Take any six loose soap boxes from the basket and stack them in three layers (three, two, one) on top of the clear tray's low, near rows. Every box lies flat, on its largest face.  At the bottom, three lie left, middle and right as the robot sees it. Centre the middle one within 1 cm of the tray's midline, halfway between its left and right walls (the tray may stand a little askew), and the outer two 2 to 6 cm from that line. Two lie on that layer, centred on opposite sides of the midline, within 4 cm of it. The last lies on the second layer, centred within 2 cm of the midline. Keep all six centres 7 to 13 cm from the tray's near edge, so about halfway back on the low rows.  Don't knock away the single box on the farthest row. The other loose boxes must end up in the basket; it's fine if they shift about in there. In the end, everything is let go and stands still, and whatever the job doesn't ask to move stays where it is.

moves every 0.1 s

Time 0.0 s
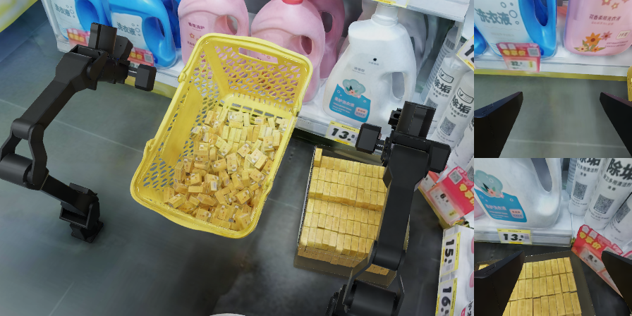C550 R599695423530562573593499463087 L436698488528565571593500464087

R491497500498497499500
R482494499496495499500
R464487499493489498500
R451483498491484496500
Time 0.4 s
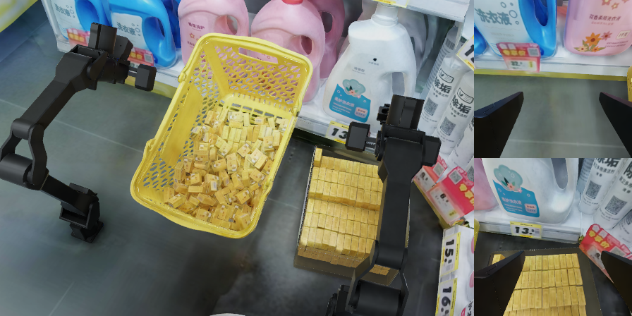C550 R589691422524566571596495473086 L436698488528565571593500464086

R440479497491478495500
R435477496492475495500
R433478496494473496500
R433479495496472496500
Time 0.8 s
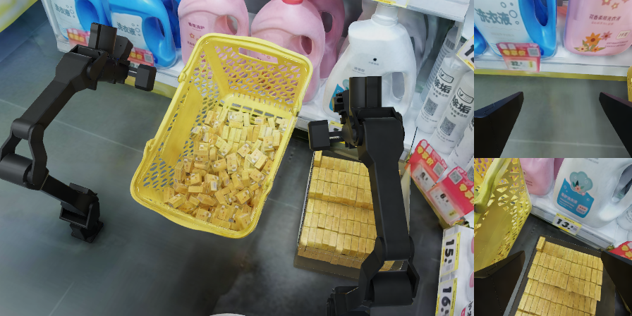C550 R563683421503572569599487508086 L436698488528565571593500464086

R432484497498471495500
R430488498499470495500
R429496499500470495500
R429501499500470495500
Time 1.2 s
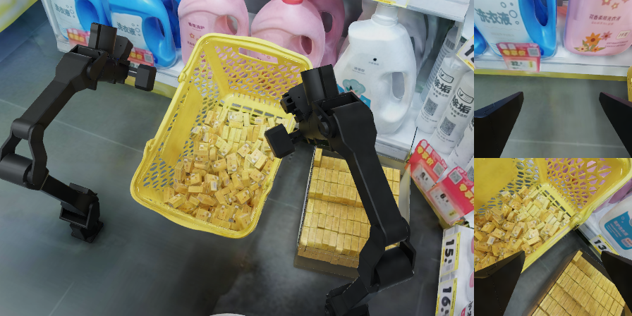C550 R535679420480574564586481548086 L436698488528565571593500464086

R434504500501473495500
R438505500501475496500
R455504500501482498500
R470503499501488499500
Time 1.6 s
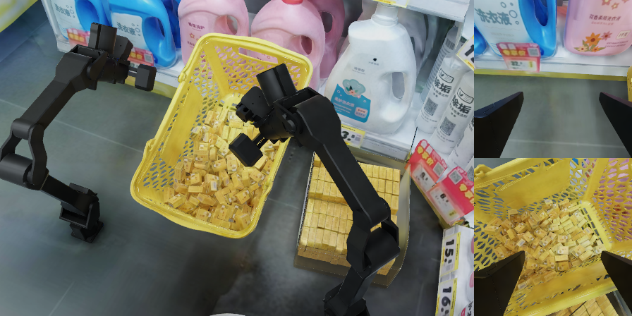C550 R513681420465575556566477571086 L436698488528565571593500464086

R486501499500495500500
R495500500
hold
hold
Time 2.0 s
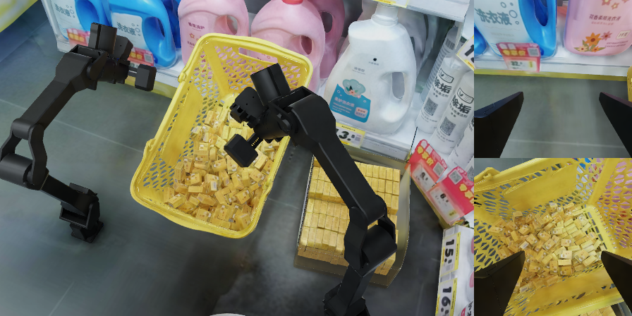C550 R510681420464575555564477573086 L436698488528565571593500464086

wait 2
R498507503499499497500
R495514507499498494500
R489528513497498488500
R485538518496497484500
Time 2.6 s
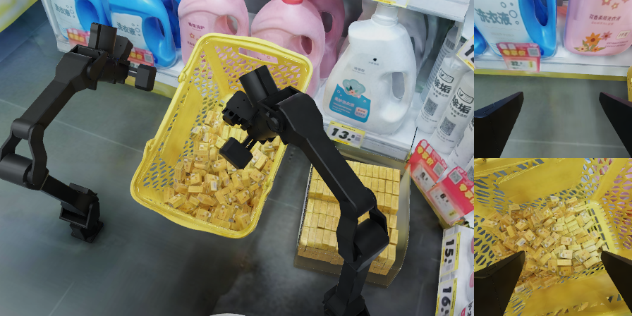C550 R508689424471580552560472575086 L436698488528565571593500464086

R485549524493499484500
R487553527490501487500
R492551527489505493500
R495545525489509499500
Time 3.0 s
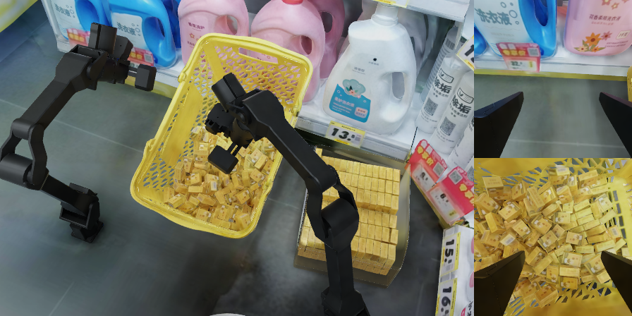C550 R504710434485590541558474577086 L436698488528565571593500464086

R498533518491508502500
R499522512493506503500
R499510505497503502500
R499502502
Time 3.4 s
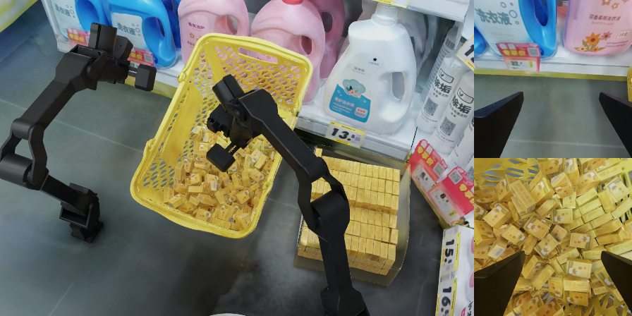C550 R503718438486592535564481574086 L436698488528565571593500464086

hold
hold
hold
hold
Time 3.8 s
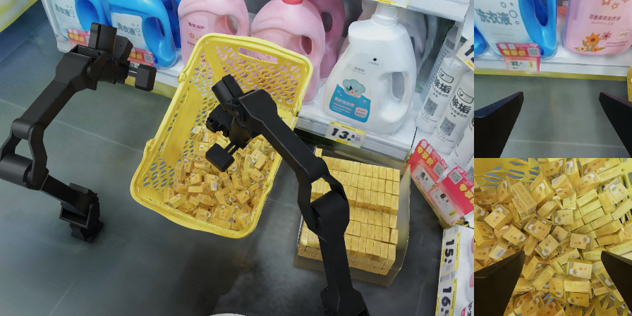C550 R503718438486592536564481574086 L436698488528565571593500464086

R505501500501502496464
R510502499501504492464
R518503499502508486477
R524505499503510482500
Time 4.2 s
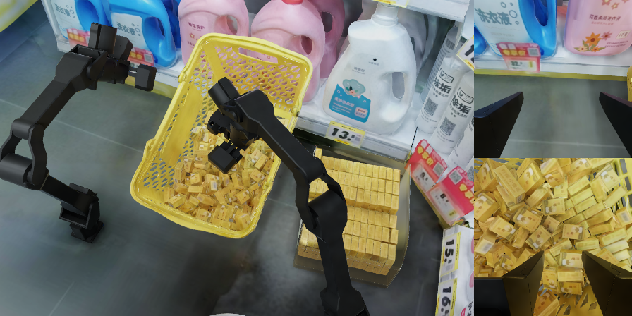C550 R508719438501592538566470569048 L436698488528565571593500464086

R520505500503509484508
R514504500502508489500
R506502500501505495500
hold
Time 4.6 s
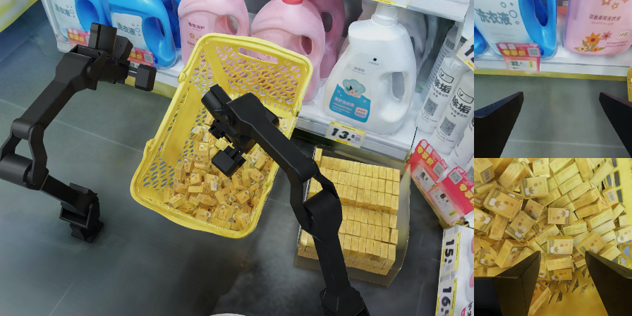C550 R513720437517590540567459562050 L436698488528565571593500464086

hold
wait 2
R501507502
R503514504499500500500
R504518506
